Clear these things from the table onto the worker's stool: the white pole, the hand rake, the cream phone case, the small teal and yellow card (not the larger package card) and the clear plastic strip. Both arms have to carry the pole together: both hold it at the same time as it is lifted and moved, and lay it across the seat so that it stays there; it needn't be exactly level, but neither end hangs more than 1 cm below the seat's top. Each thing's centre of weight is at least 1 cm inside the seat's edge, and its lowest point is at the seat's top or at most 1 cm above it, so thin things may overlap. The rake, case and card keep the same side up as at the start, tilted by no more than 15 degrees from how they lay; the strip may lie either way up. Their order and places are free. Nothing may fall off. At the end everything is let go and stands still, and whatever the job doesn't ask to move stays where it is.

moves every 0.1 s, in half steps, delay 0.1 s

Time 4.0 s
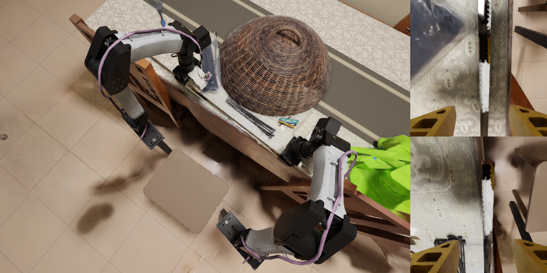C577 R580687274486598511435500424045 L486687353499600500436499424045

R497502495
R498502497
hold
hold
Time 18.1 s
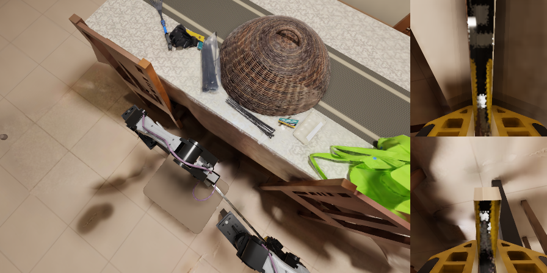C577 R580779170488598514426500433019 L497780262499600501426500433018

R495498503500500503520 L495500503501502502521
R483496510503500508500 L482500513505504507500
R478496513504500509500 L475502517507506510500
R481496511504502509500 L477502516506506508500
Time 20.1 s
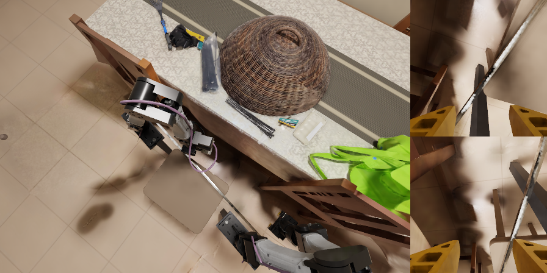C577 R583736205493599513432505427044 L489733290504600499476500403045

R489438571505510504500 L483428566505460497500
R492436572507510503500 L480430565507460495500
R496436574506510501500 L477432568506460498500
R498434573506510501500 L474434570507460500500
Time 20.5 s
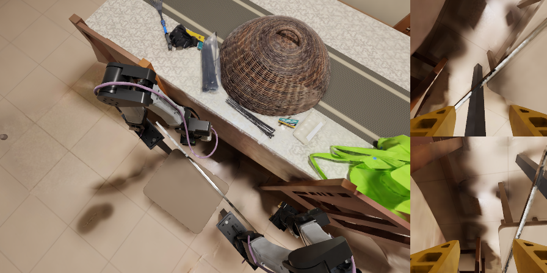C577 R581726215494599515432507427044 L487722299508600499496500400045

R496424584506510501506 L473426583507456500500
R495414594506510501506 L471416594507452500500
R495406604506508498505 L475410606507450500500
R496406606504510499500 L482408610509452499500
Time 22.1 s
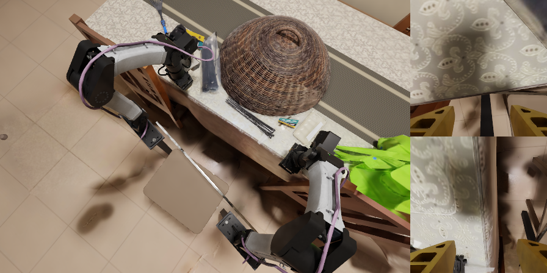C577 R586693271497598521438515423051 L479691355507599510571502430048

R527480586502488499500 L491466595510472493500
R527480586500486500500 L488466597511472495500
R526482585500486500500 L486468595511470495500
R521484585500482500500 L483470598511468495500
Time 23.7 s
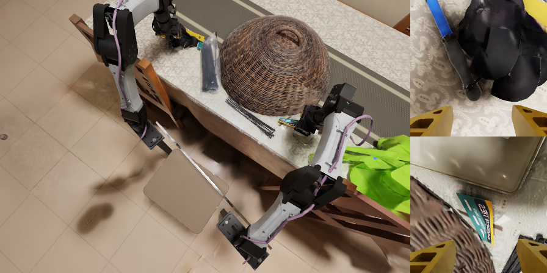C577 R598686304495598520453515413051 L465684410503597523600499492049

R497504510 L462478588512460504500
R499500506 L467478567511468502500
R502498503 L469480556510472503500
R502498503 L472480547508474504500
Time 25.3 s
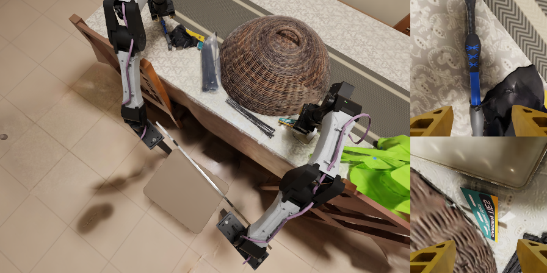C577 R597686306495598521454516413051 L457683432494596528597499524049

L484482516508494504500
L486482515508494504500
L486484515508494504500
L491490511505496504500
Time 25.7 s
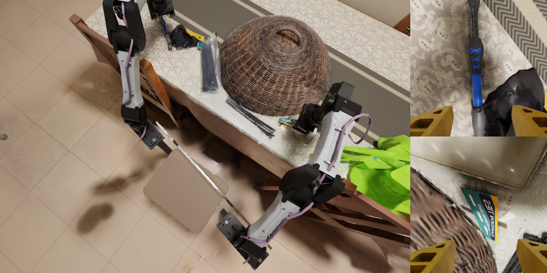C577 R597686306495598521454516413051 L456682433492595529597500526049

L496494508
L499496506
hold
L502504499
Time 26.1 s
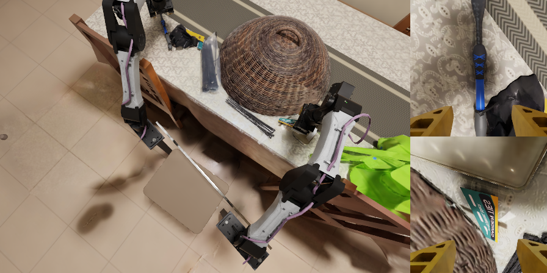C577 R597686306495598521454516413051 L455681434491595531596501527049

L502504499
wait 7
R500504500
R503508500
R510520503500500500508
R513530505500498500508
R516540508500496500508
R519544509
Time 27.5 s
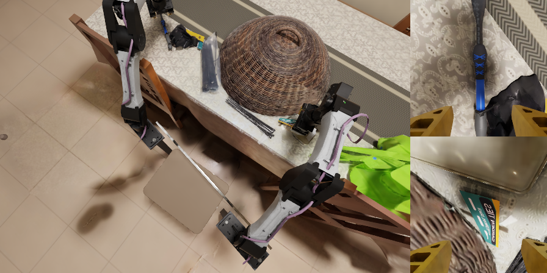C577 R598689306494598520455515412059 L455681434491595531596501527049

R519542509500498500500
R516534508
R512522506500500500500
R508516504
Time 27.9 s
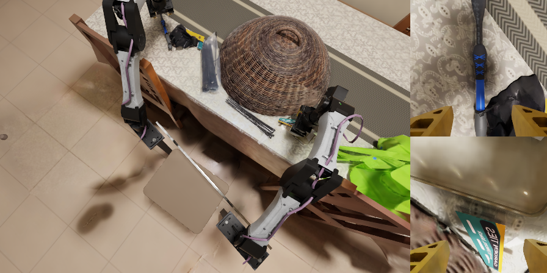C577 R600696307493598518456514411062 L455681434491595531596501527049

R506514505
R506516501498500501500
R504516499
R503520498
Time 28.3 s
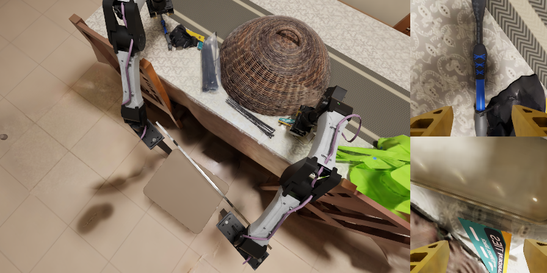C577 R600698308493598519456514411062 L455681434491595531596501527049

R502518496
R502514496
R502514496
R501518494
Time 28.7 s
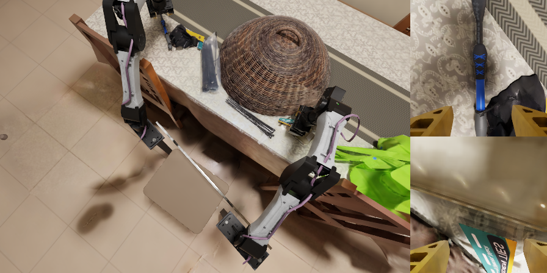C577 R601700308493598519456514411062 L455681434491595531596501527049

R500516493
R499516491
R499516491
R499514491
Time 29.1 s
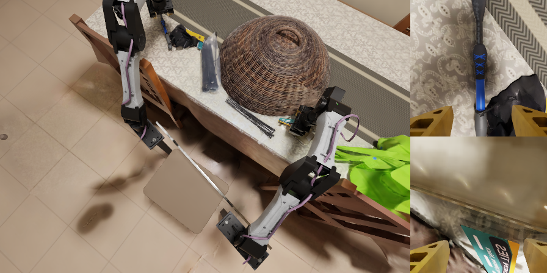C577 R601700309493598519456514411062 L455681434491595531596501527049

R500508493
R499506496
hold
hold
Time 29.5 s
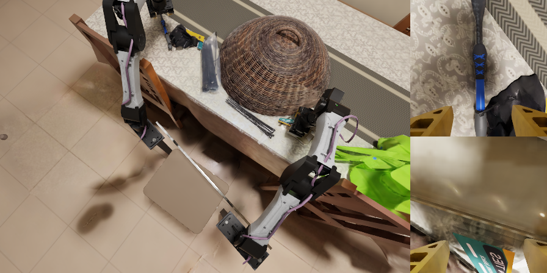C577 R601702308492598518456513411062 L455681434491595531596501527049

hold
hold
R497502500500500500496
R496502501
R496504501500500500492
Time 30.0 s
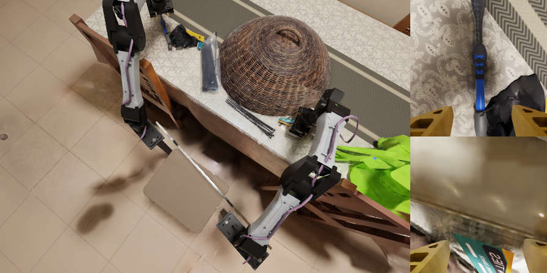C577 R600702308492598518456513411060 L455681434491595531596501527049

R497504502500500500494
R499504506500500500492
R502502506502500499492
R502502506502500499492
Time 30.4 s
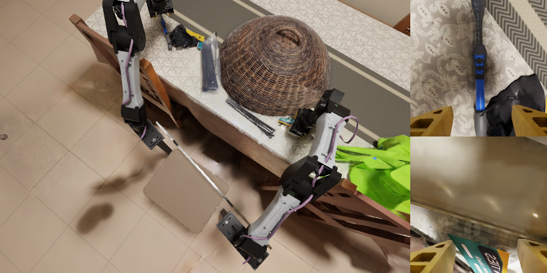C577 R600702307492598518456512411050 L455681434491595531596501527049

R502502506502500499492
R502502506502500499492
R501502504500500500492
R501502504500500500492
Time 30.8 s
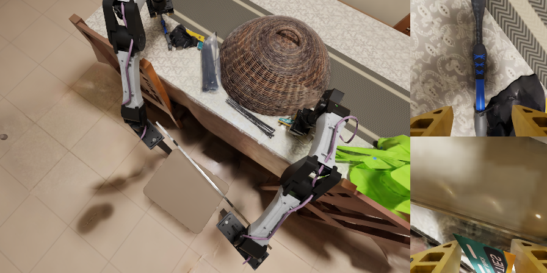C577 R600702307492598518456513411041 L455681434491595531596501527049

R501500504500500500495
R500500503500500500495
R498498501500500500506
R498494501
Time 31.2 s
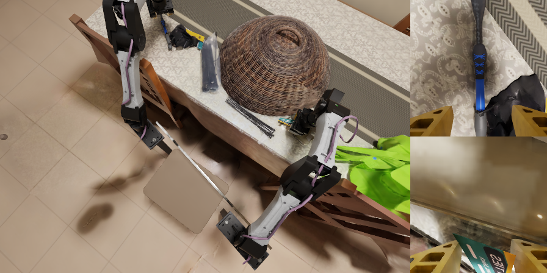C577 R600702307492598518456513411041 L455681434491595531596501527049

R495482496
R491468491
R485438482
R476408470
R476402470
R480398475
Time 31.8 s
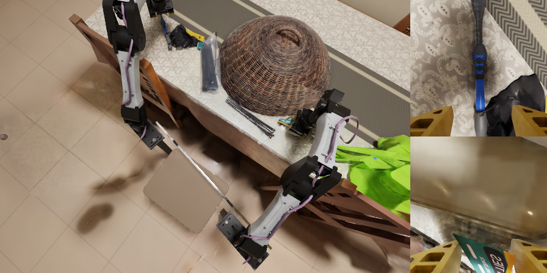C577 R599700306491598516456511411041 L455681434491595531596501527049

R485416486505500497500
R486440488
R489452491
R490454493
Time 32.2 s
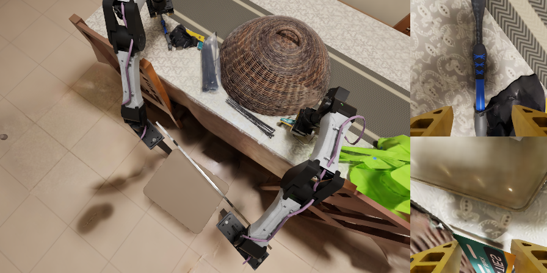C577 R598694304491598517456511411041 L455681434491595531596501527049

R490454493
R491454494
R492456496
R496466498
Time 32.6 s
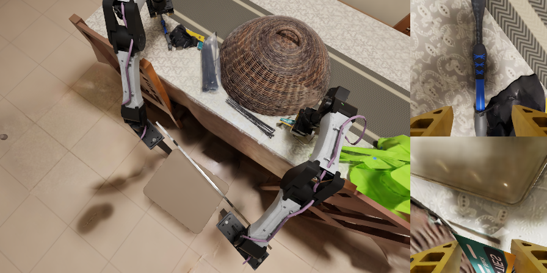C577 R598692304491598517456512411041 L455681434491595531596501527049

R498484497
hold
R500508497
R502508499
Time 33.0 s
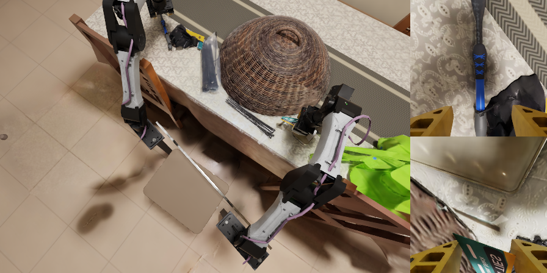C577 R597688304492598519456514411041 L455681434491595531596501527049

R503506500
R503506500
R503506500
R503506500
R503506500
R503506500
R503506500
R477504482500490500500 L497510507
R455504463500480500500 L496520512
R442496456502474499500 L494526516503500500500
R441470468511468495500 L491540526
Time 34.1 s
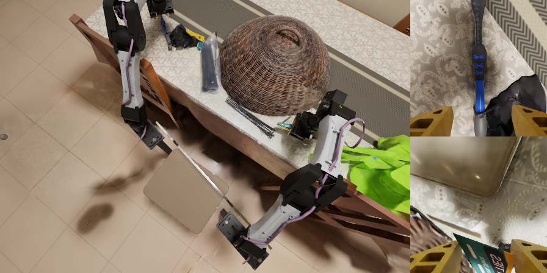C577 R592693297488599512459506409041 L455683434491595530596501527049

R441460478517466493500 L487550534507500500500
R439468472515464494500 L483558542508502501500
R433480467513462498500 L485562535506502501500
R430490464513462498500 L489556530507502500500
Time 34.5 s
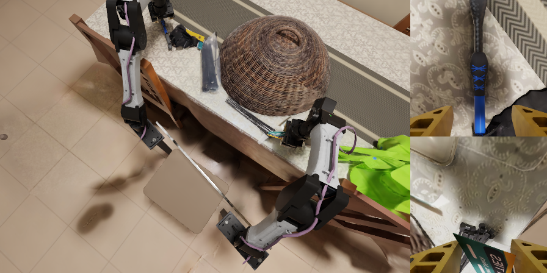C577 R582690289488599511473508404041 L454691437490595531596501527049

R431494465512462499500 L493548525507502500500
R430498466513462498500 L494538519507502500500
R432502470514460500500 L495530521507502500500
R431508468513462501500 L494528516
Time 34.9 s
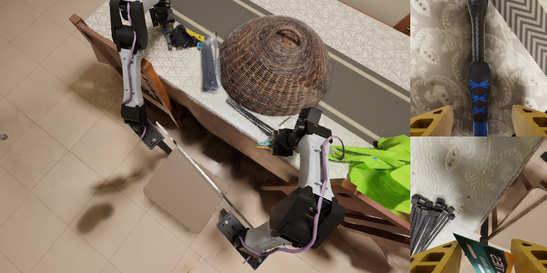C577 R571692281486599509490508401041 L454699439490594532596501527049

R432514470513462501500 L495518513
R433518471513462501500 L494512512
R433522471513462501500 L494506509
R434526476513462501500 L493504507
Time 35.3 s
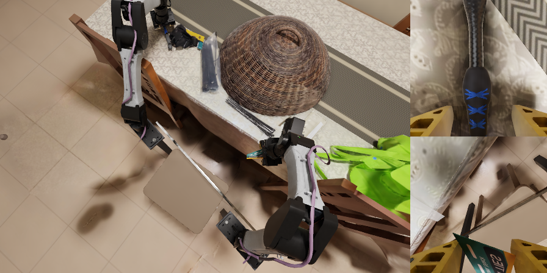C577 R560696272484598507507508401041 L454702440491594533596500527049

R434530476513462501500 L492504506
R436532479514462502500 L493504505
R439536479512462504500 L493502505
R440538481512462504500 L493502505
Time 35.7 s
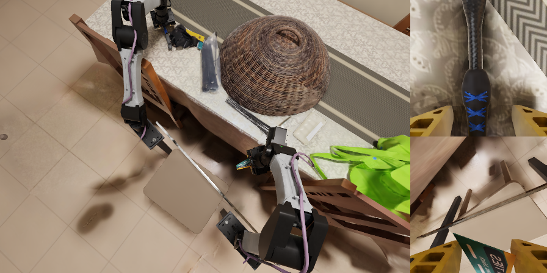C577 R550703265483598504525508404041 L454703440491594534596500527049

R448532488512468504500 L493502505500500500494
R457526494512472504500 L495502503500500500494
R455530495514472502500 L498502501500500500488
R449540490512466504500 L500500500500500500488
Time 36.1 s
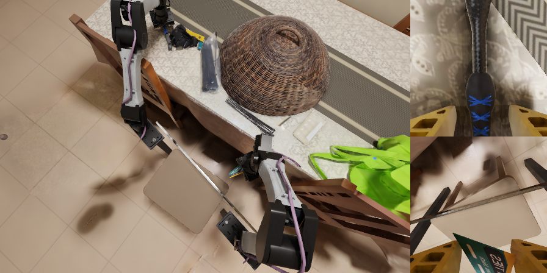C577 R542710260482598501539508408041 L453703441491594534596500527042

R440548481511462505500 L500500500500500500488
R440554481511462505500 L500500500500500500488
R440562481508460504500 L500500500500500500488
R440566481506462505500 L502500499498500501488
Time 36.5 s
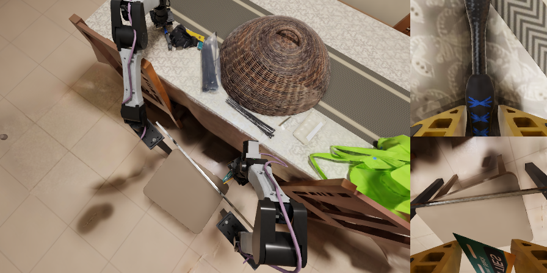C577 R534717256482598500555510417041 L453703441491594534596500526024

R441566483506460505500 L502500499498500501488
R442566484507460507500 L502500499498500501489
R441566483507460507500 L502500499498500501494
R440566481507458507500 L502500499500500500494
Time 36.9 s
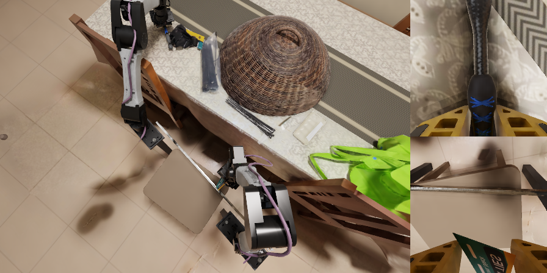C577 R526728251482598496570510430041 L453703441491594534596500526020

R439564479507458507500 L502500499500500500494
R437564481507458507500 L502500499500500500504
R437564481506458508500
R438564478506458508500 L500498497
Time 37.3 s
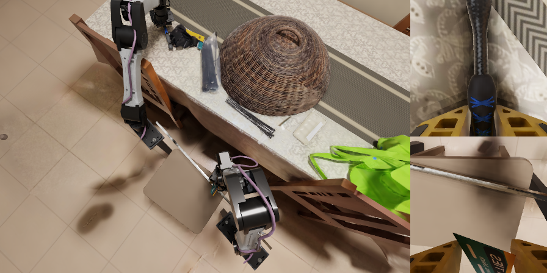C577 R517738246483598492584510446041 L453703441491594534596500526020

R439564477506460508500 L500492497
R437564481506460508500 L501484494
R438568485506462508500 L504464488
R440570488506464508500 L503442480
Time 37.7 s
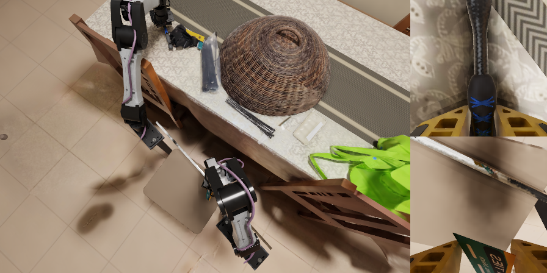C577 R509749241485598488593510465041 L453703441491594534596500526020

R445570488504466509500 L503424476
R456576490504472509500 L503414476
R467576491503480508500 L505406482
R475570493503484508500 L506406491509498499500
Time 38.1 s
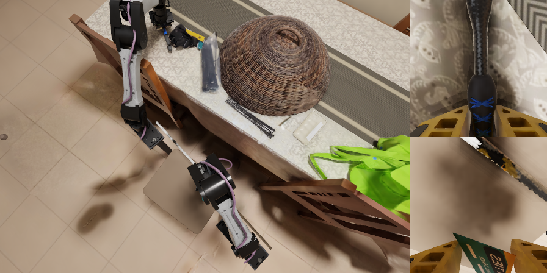C577 R502761239486598487597511480041 L452701437490595529596502526020

R480556492500488507500 L507406500513498498500
R482546495500490507500 L509412509515498497500
R488538496500494507500 L508416514518498497500
R491534491499494506500 L507418520519498496500
